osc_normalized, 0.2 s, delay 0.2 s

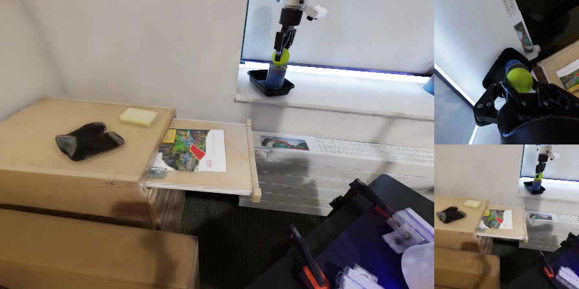R 687 -320 189, -2 0 -100, -35 94 1, 61. Camera 137 358 407, 63 -45 -64, -54 -84 6

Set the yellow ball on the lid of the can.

[0.000, 0.000, 0.002, -0.001, -0.003, -0.009, -1.00]
